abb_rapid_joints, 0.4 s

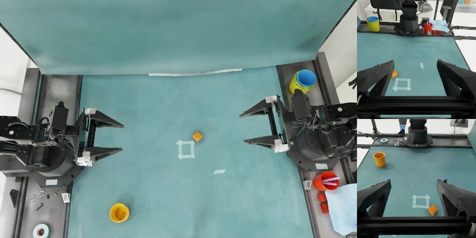R joints 1 -52 65 -1 1 0, -4 -173 275, -1 97 -24, 100 2 1, 67. L joints -3 -58 66 -4 0 -1, -14 188 291, -5 -99 -16, -100 4 8, 62. Camera -240 20 976, 37 0 -93, -6 -100 -2
T_ROB_R: MoveAbsJ [0.9,-52.2,64.8,-0.7,1.0,-0.2], vmax, fine, tool0;
T_ROB_R: g_MoveTo 66.6;
T_ROB_L: MoveAbsJ [-2.5,-57.7,66.5,-3.6,0.4,-1.3], vmax, fine, tool0;
T_ROB_L: g_MoveTo 62.0;

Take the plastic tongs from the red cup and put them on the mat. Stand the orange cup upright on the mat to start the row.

T_ROB_R: MoveAbsJ [1.4,-37.0,45.9,0.0,31.5,-0.1], vmax, fine, tool0;
T_ROB_R: g_MoveTo 65.7;
T_ROB_L: MoveAbsJ [-12.9,-52.9,56.8,0.6,28.4,-16.6], vmax, fine, tool0;
T_ROB_L: g_MoveTo 52.2;
